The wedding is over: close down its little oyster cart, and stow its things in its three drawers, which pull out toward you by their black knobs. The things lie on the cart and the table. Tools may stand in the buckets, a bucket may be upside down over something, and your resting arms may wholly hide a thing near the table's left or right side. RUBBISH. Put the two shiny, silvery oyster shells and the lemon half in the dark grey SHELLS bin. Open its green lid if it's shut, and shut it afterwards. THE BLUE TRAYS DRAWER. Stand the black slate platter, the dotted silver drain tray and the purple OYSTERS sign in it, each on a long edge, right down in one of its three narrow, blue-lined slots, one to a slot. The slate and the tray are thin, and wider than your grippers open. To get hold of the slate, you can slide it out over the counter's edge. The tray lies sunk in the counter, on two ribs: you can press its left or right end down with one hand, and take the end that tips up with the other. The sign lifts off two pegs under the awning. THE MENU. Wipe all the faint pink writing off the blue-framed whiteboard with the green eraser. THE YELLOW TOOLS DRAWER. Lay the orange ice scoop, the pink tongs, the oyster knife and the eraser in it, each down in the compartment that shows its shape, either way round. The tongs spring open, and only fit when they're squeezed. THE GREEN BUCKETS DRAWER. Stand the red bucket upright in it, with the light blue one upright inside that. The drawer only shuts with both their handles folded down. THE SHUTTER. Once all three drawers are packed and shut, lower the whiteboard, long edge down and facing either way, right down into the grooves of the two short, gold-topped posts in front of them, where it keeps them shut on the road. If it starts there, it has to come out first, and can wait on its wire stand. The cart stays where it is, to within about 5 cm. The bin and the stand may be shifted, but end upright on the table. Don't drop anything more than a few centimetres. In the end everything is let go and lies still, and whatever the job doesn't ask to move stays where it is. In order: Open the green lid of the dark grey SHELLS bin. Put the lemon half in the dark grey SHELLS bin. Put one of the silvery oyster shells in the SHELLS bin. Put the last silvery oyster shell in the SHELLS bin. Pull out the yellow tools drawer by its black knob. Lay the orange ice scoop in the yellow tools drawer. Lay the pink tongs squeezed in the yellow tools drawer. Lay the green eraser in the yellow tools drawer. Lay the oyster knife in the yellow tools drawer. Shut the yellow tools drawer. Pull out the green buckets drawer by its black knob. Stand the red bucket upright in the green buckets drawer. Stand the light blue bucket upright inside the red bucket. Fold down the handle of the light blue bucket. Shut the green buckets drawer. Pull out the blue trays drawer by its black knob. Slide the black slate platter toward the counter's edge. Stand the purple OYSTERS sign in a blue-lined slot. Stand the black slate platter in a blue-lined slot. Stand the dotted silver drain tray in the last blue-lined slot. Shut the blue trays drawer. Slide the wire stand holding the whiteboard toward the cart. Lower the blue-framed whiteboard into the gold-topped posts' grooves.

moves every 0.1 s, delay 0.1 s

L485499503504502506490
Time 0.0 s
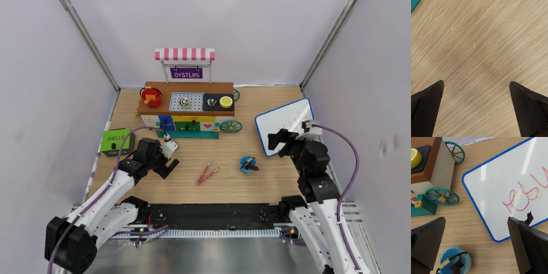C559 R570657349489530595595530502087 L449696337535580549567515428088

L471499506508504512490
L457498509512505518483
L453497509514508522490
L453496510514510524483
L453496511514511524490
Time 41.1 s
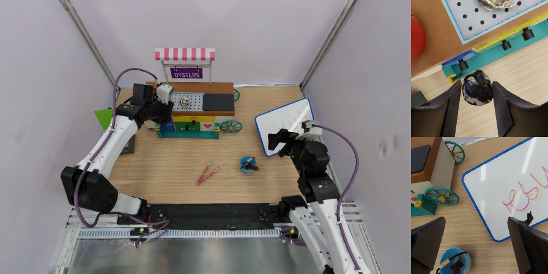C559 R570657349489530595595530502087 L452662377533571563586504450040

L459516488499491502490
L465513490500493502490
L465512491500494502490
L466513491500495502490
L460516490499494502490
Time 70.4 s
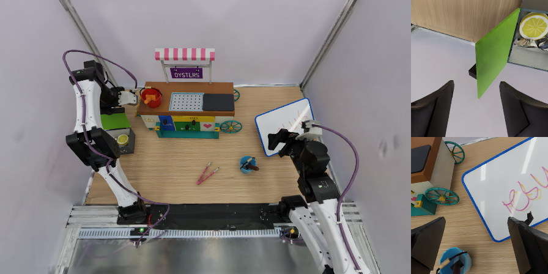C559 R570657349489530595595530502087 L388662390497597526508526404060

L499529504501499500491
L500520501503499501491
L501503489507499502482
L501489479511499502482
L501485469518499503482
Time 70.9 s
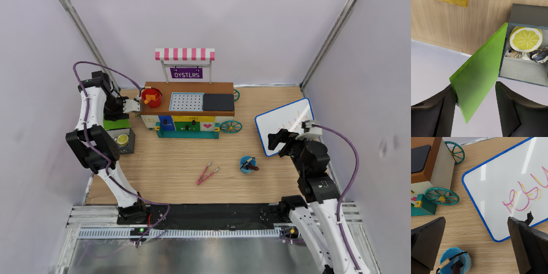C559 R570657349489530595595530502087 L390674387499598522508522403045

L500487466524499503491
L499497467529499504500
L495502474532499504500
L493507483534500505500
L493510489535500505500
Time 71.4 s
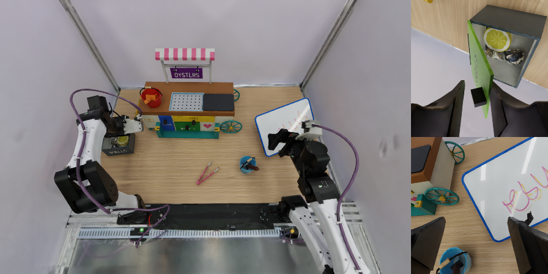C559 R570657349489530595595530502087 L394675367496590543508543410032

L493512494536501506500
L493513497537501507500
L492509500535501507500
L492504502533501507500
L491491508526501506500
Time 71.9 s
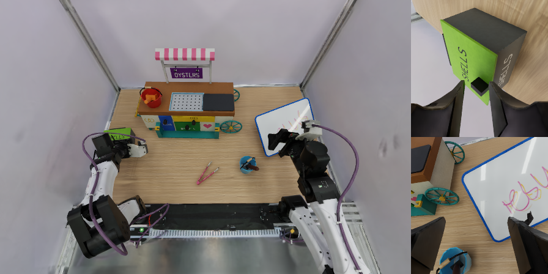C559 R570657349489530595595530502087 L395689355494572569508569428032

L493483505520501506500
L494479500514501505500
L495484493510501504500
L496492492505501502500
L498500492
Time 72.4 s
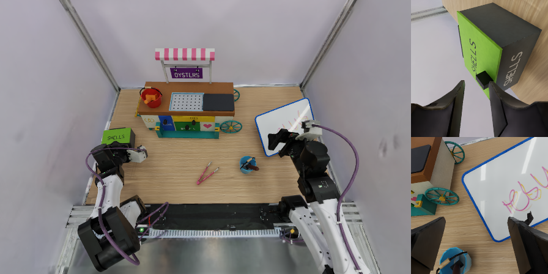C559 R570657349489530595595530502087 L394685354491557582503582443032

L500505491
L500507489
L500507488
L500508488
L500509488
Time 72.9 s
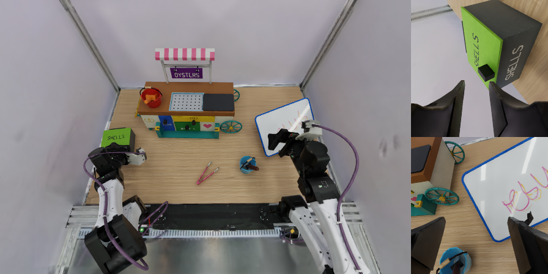C559 R570657349489530595595530502087 L394684351491555583502583445032

L499509490
L499508494
L499508496
L499508497
L498507498
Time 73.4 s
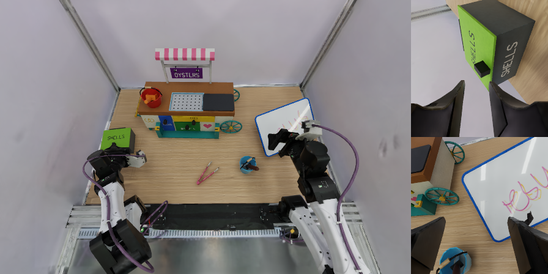C559 R570657349489530595595530502087 L394684349491556583502583444032

L498507498
L498506499
L499504500
hold
L499499501
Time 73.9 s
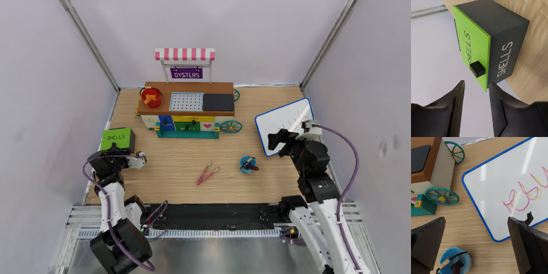C559 R570657349489530595595530502087 L394686348492557582503582443032

L499498501
L499497501
L499498501
L499498501
hold
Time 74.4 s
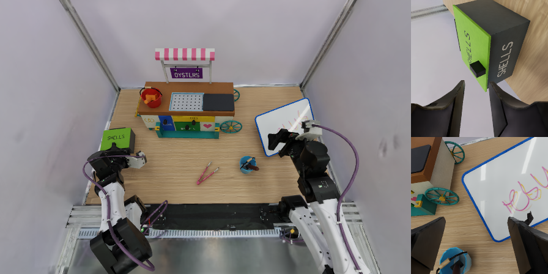C559 R570657349489530595595530502087 L394686348491556582503583444031

hold
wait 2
L514499504500497494500
L529497508501494487500
L529497508501492486500
L531496507501488482500
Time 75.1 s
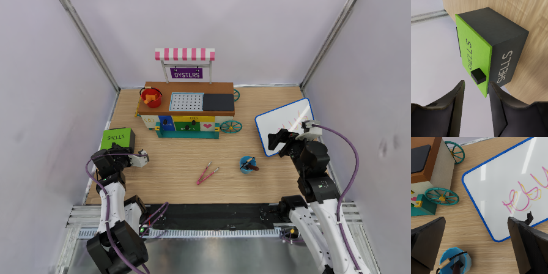C559 R570657349489530595595530502087 L399686351496556583505583444031

L527497505500483480500
L522496505499484482500
L525492507500483481500
L523487509501480480500
L520487509501482482500
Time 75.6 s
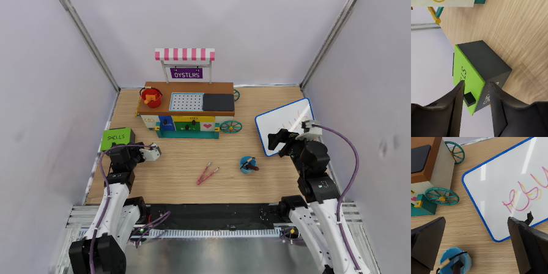C559 R570657349489530595595530502087 L414686354501557582528579445031

L526487509502483481504
L525486510502481479500
L522485509503483483500
L527483512504483481500
L527483513504481480500
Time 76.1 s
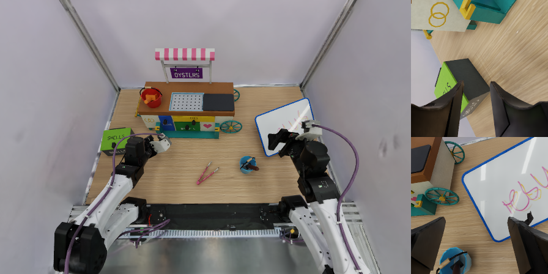C559 R570657349489530595595530502087 L426687357504560580547570446035

L525483512504484482500
L529480515505483481500
L530479515506482479500
L527480515506484482500
L531480515506484480505
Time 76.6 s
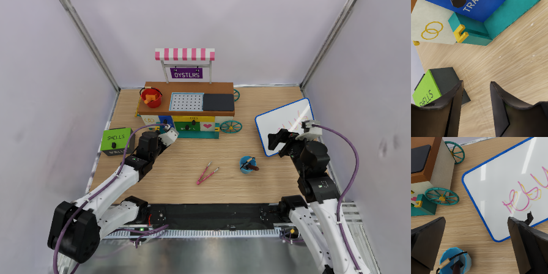C559 R570657349489530595595530502087 L439686360506560580565558451035

L533479516506483479505
L530479515506485481500
L533478517507484480500
L534479517506483479500
L530479515506485482500
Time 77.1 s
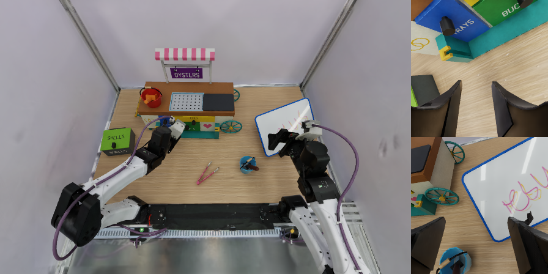C559 R570657349489530595595530502087 L451685363508559580580544460039

L535479516506485480500
L536479516506484478500
L531480515506485481500
L533480515506485481500
L530479514506485481500
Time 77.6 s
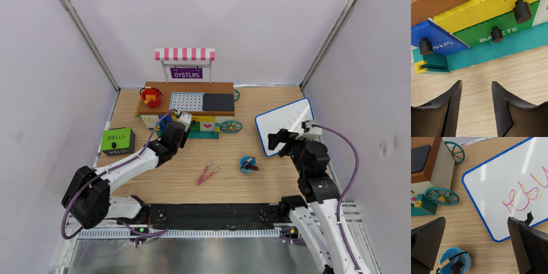C559 R570657349489530595595530502087 L464684367510557582592527470039

L531479515506486482500
L523481512506488486500
L519482510505489488500
L517482509505490489500
L518481510505491490500
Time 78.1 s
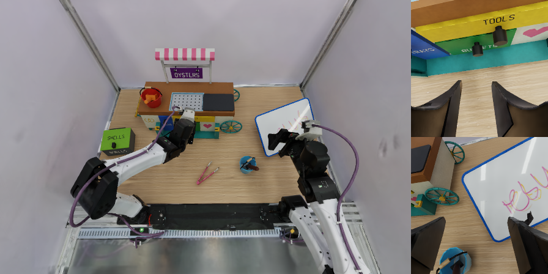C559 R570657349489530595595530502087 L474683371511554583597511480039

L516483509505491491500
L513484507505492492500
L512484507505492493500
L512483507505493493500
L513482508505493493500
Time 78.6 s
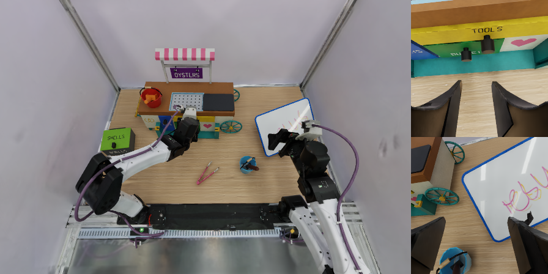C559 R570657349489530595595530502087 L478682372511553584599505484039

L511483507505493494500
L508484506505494495500
L505485505505494497500
L504484505505495498500
L503484505505495498500
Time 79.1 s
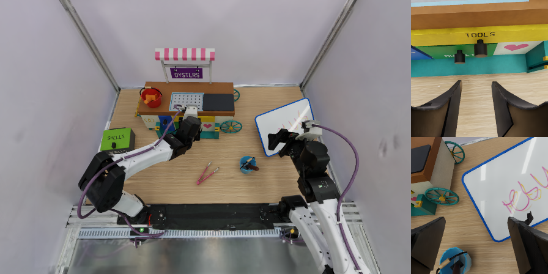C559 R570657349489530595595530502087 L480682372511553584599500486039

L504484505505496498500
L503486504504496498500
L500492503502497499500
L499496501
hold
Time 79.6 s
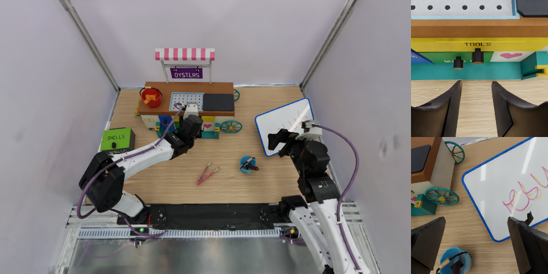C559 R570657349489530595595530502087 L482678374510549587599499490039

L498502499
L499503498
L499503498
L499503498
L499502499
hold
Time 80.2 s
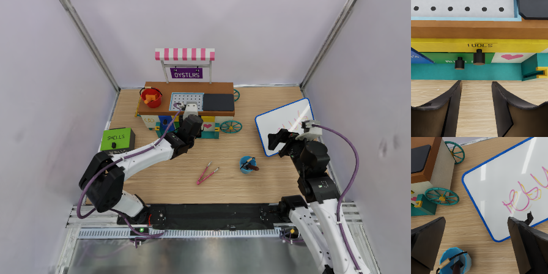C559 R570657349489530595595530502087 L481678374509549587600499491039

hold
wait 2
L501507511
L502513522
L503516529
L503513533
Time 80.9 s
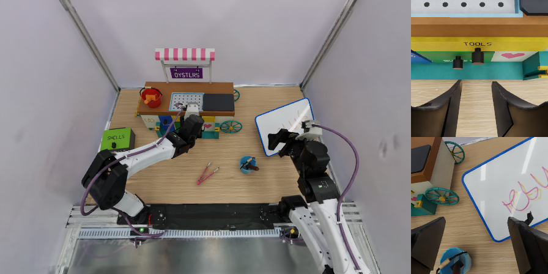C559 R570657349489530595595530502087 L482681376508551586600500491039

L503504528504502498500
L505497524505502497500
L505493517505502497500
L504492512504502498500
L503493509504501499500
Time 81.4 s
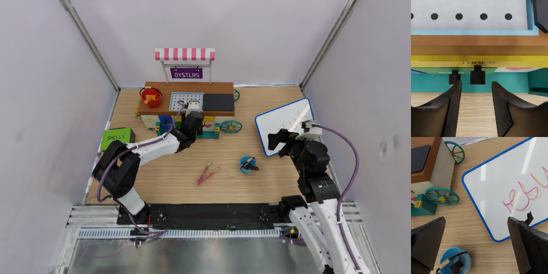C559 R570657349489530595595530502087 L482686382509551585600499490039

L501494508503501499500
L501494508503501499493
L501494507503501499493
L500495506502501499486
L500497504502500499486
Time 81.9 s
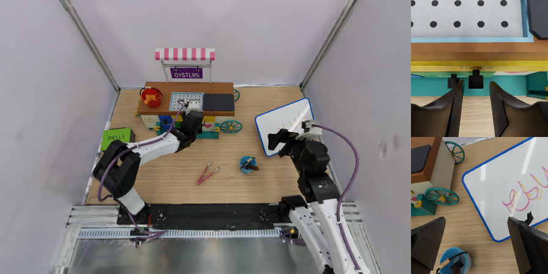C559 R570657349489530595595530502087 L483685384509550586599499490032

L500498502501500500486
L501500501500500500486
L502499500500500500488
L502499500500500499489
L502499500500500499493
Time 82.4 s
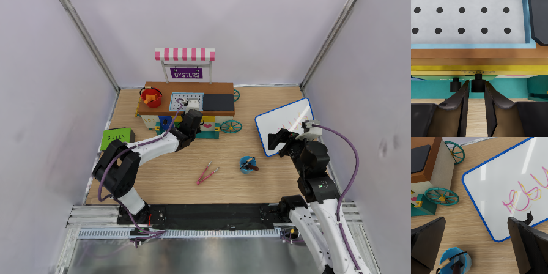C559 R570657349489530595595530502087 L482684385509549587599499490018

L501500500500500499493
L501500485500500499493
L500500470
L499500466
L498501453
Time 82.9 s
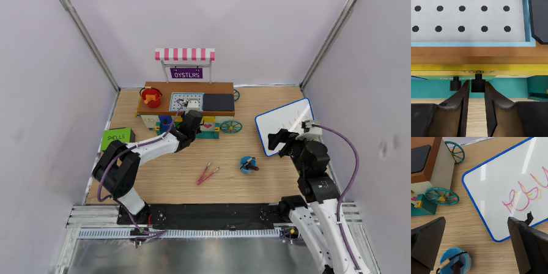C559 R570657349489530595595530502087 L482684383509549587600499490018

L498501448
L498501451
L498501449
L498502448
L498502452
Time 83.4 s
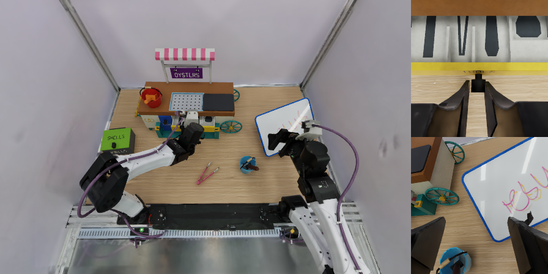C559 R570657349489530595595530502087 L481684367508548587600500490018

L497502450
L498502453
L498502454499500499490
L498502465
L498502470
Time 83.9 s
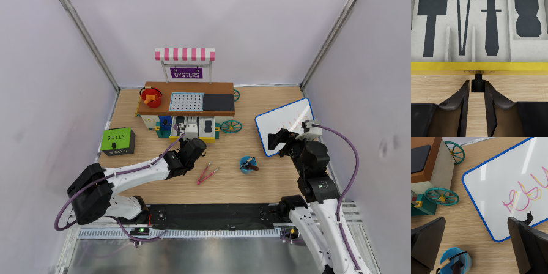C559 R570657349489530595595530502087 L481684354508549587600500491018

L498502473
L498502473
L498502474
L498502478
L499502480
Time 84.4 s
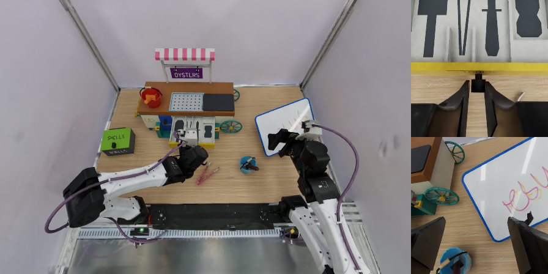C559 R570657349489530595595530502087 L480684347508549587600501491018

L499502481
L499502481
L499502481
L499502484
L499502487
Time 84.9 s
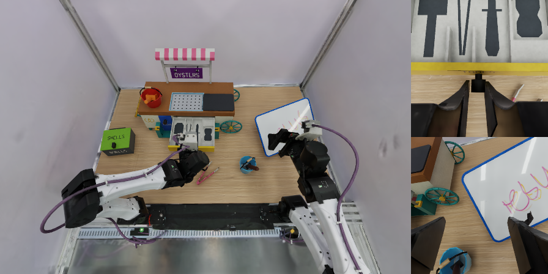C559 R570657349489530595595530502087 L480684343507549587600501491018

L499502490
L499502491
L499502493
L499502496
L499502498
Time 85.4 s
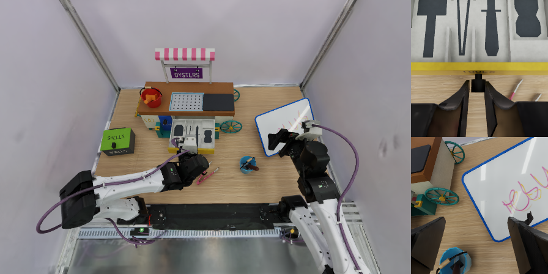C559 R570657349489530595595530502087 L480684341509548587600500490018

hold
hold
hold
hold
hold
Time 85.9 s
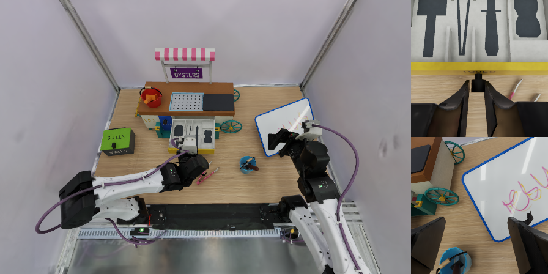C559 R570657349489530595595530502087 L480684341509548587600499490018

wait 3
L500501499498500500517
L500501499498500500517
L500501499499500500515
L496501502500500504500
L494501503500499505500
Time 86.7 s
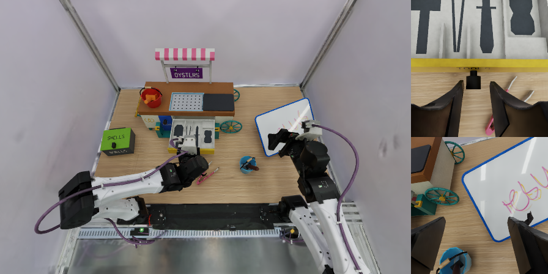C559 R570657349489530595595530502087 L482685340512549586599494490034

L494500503501499505500
L494500503501499504500
L493482495500499503500
L491465487499499503500
L482447499496499501500
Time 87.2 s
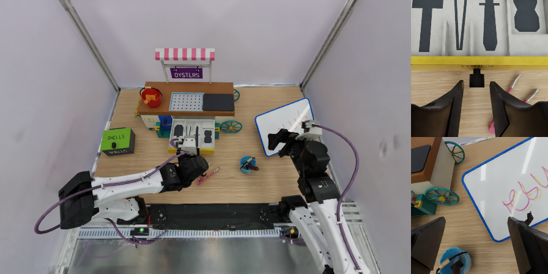C559 R570657349489530595595530502087 L480684338510552585599499489034

L474435514494498498500
L462440528491498500500
L457450533487500504500
L460459531485505507505
L464463531484508507505
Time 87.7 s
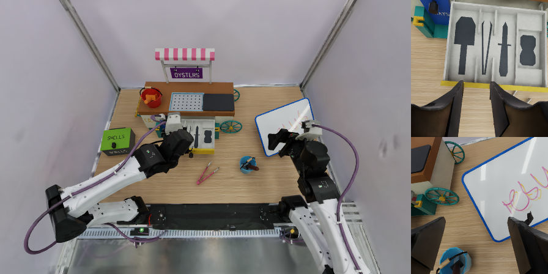C559 R570657349489530595595530502087 L469660348506555583600493498034

L470473529485510507506
L475481526486511506500
L479486523488511505500
L488490515491510503500
L487489518493508501500
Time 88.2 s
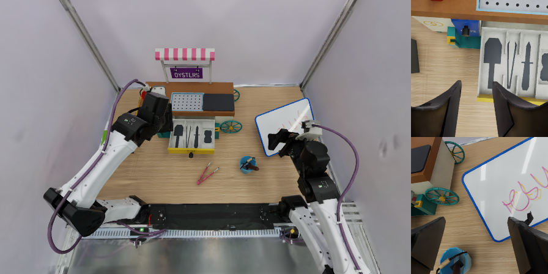C559 R570657349489530595595530502087 L454648361503568573600500497040

L485488522494507501500
L480484530494506500500
L484487525496505500500
L486490525495505499500
L485491525495505499500
